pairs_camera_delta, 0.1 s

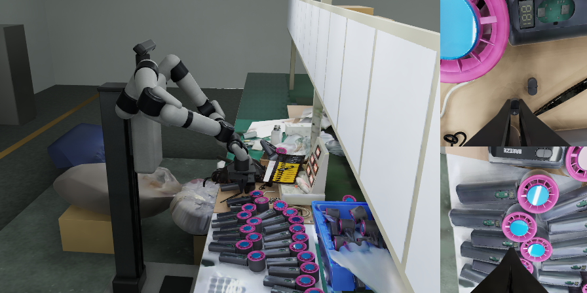R 80 167 1637, 0 94 34, 100 -2 5, 0. L 115 193 1880, 0 94 34, -100 2 -6, 8. Camera 851, 0 -94 -34

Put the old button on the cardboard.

L: position x=+0 y=+8 z=+2 rotation rx=-0.4 ry=-3.8 rz=-0.9 grip=-4
